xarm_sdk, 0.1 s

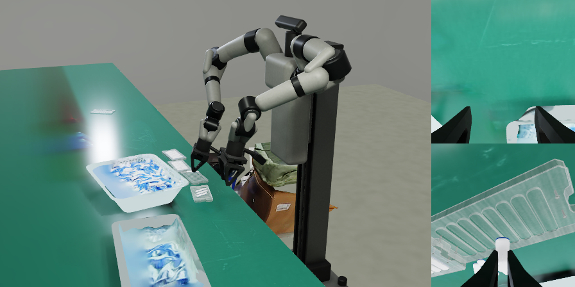R 351 -93 42, 33 -11 -94, 36 93 2, 7. L 357 294 160, 26 -1 -97, 7 100 1, 47. Camera 885 1717 839, -31 -89 -34, -95 33 0
right.set_servo_cartesian([350.9, -93.0, 41.7, 178.7, 20.3, 158.5])
right.set_gripper_position(63)
left.set_servo_cartesian([356.7, 293.9, 160.4, 179.2, 14.9, 175.7])
left.set_gripper_position(445)

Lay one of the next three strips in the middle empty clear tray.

right.set_servo_cartesian([349.8, -94.1, 41.7, 178.9, 20.3, 158.4])
right.set_gripper_position(20)
left.set_servo_cartesian([356.3, 296.6, 160.8, 179.1, 14.9, 176.0])
left.set_gripper_position(452)
